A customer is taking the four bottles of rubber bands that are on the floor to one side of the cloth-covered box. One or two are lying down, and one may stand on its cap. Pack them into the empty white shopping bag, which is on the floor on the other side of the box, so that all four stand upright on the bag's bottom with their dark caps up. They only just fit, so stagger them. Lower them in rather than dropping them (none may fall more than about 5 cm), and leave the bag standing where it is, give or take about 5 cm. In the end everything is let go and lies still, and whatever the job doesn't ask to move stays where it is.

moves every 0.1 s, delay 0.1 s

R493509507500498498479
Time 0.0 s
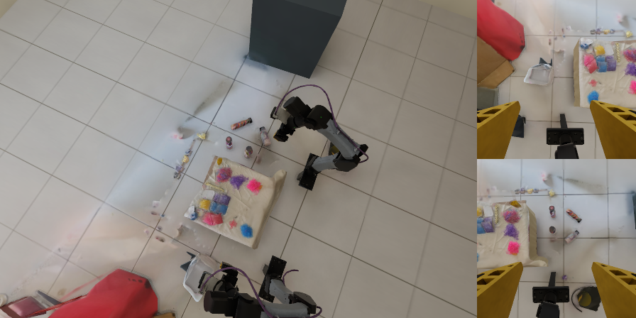C575 R551750357458589519543501591093 L481750194456588518540501592093

R487519515500495495479
R481529522500493493489
R478533527501492493500
R479530526502491495500
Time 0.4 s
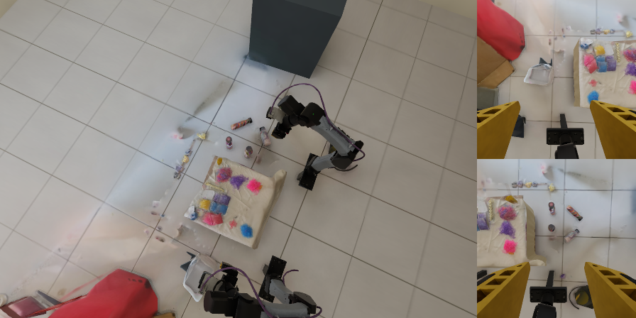C575 R548757360463592515539500592072 L481750194456588518540501592093

R479528526503490496500
R480528527503490497500
R479532527503489496500
R484525521502491497500
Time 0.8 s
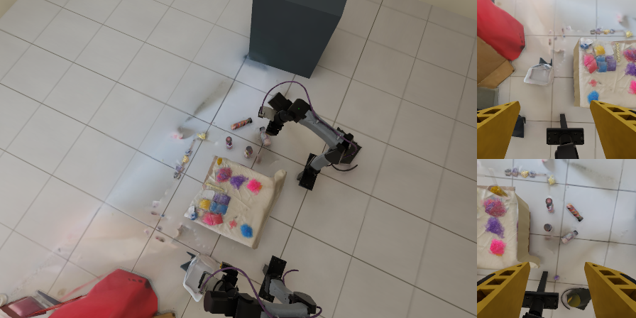C575 R542767368468594513532498595072 L481750194456588518540501592093

R485525520502491497500
R485527522503490497500
R484533525502490496500
R487529520502492497500
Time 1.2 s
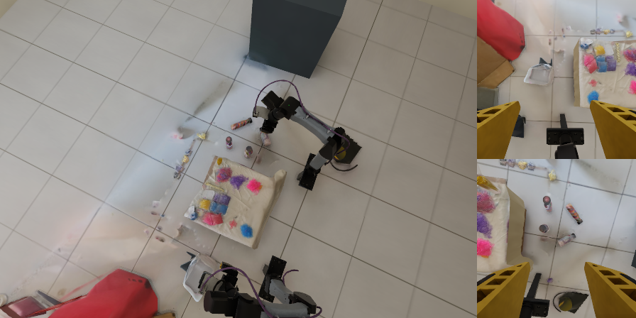C575 R537776374471595511524496597072 L481750194456588518540501592093

R487529520502491497500
R487529521503490497500
R485534526503490497500
R488528522502492497500
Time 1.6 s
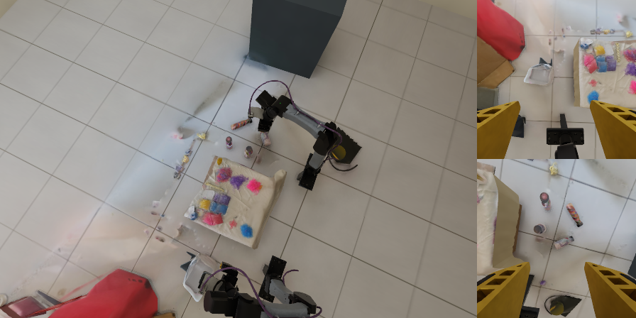C575 R533786379474596509515495599072 L481750194456588518540501592093

R488528522503492498500
R487527523504491498500
R485532526504490497500
R488526523503491497500
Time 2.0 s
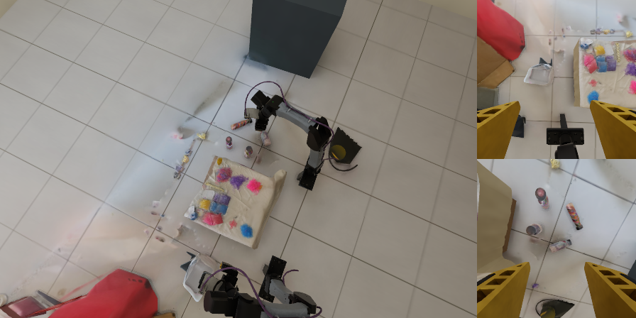C575 R530797384477597507508495600072 L481750194456588518540501592093

R487525524504491498500
R486523526506491500500
R484528529506490499500
R487524524505492499500
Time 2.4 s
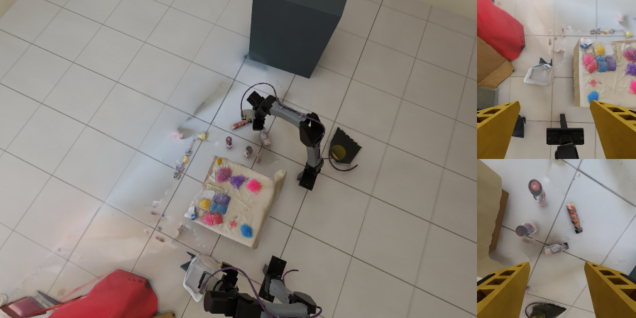C575 R527807389480598506499494600072 L481750194456588518540501592093

R487526524505492499500
R487526525505491499500
R485531529506490499500
R488526524505492499500
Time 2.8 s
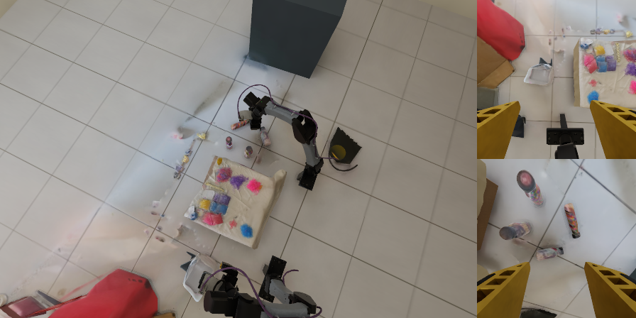C575 R523817394481598507491491599072 L481750194456588518540501592093

R490528523505491499500
R488528524505491499500
R485533528506490499500
R489528523505492499500
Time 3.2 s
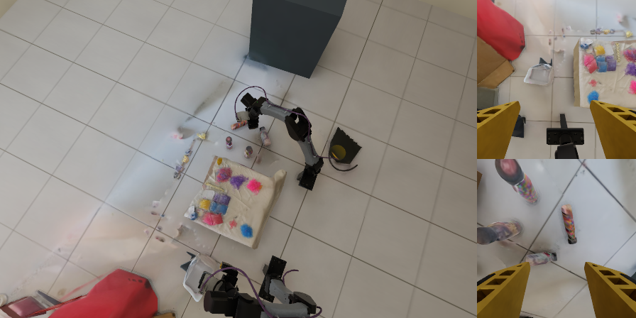C575 R520827400482598508482489598072 L481750194456588518540501592093

R491530522505492498500
R490530523505491499500
R488533527506490500500
R492530522505492499500
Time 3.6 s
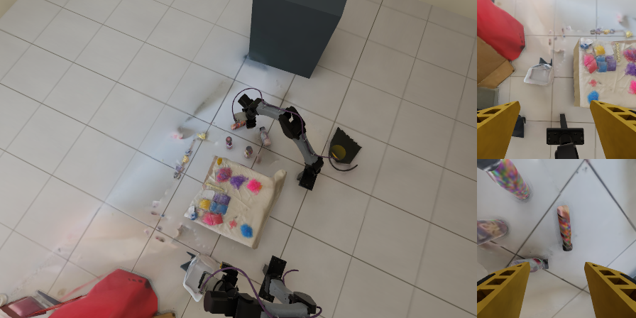C575 R517837405482598510475486596072 L481750194456588518540501592093

R494527519505493499500
R494522517505493499500
R493519517505494500500
R495518515504495499500
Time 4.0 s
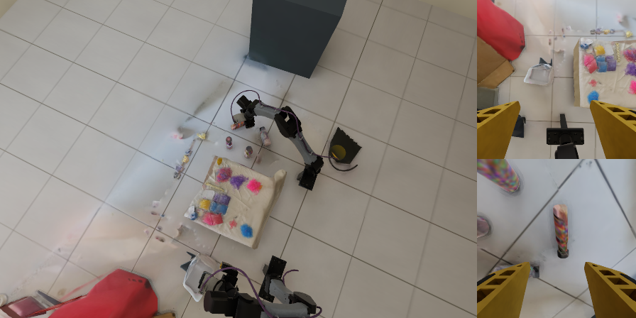C575 R515846409482598512468483593072 L481750194456588518540501592093

R497517513503496499500
R498514512503496499500
R499513511503497499500
R499512511502497499500
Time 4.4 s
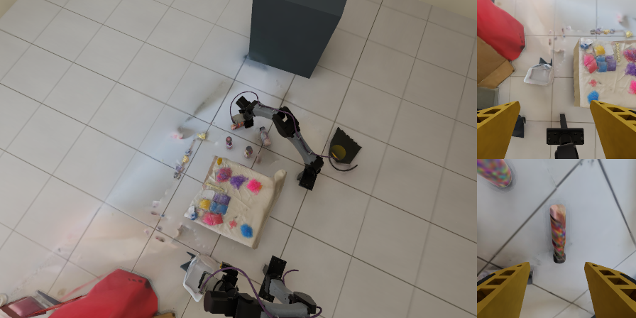C575 R514850411482597513464481591072 L481750194456588518540501592093

R498512510502497499500
R499513510502497499500
R501511508
R501508507
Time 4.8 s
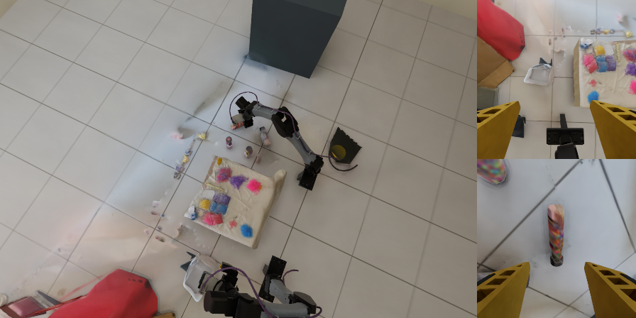C575 R513853412481597514462479590072 L481750194456588518540501592093

R501506507
R501505507
R501505506
R502506506
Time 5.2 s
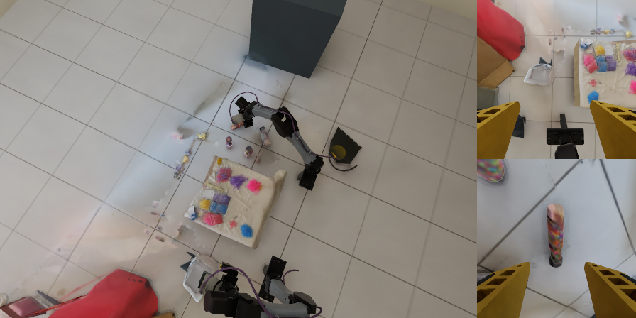C575 R513853412481597515461479590072 L481750194456588518540501592093

R502506505
R502506505
R502506505
R502506505
R502506505
R503505504
R503503503
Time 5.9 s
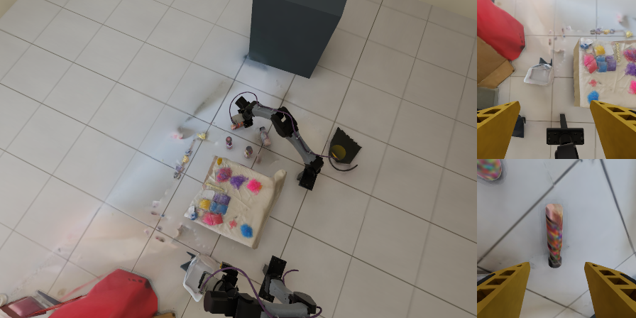C575 R513854413481597515461479590072 L481750194456588518540501592093

hold
hold
hold
hold
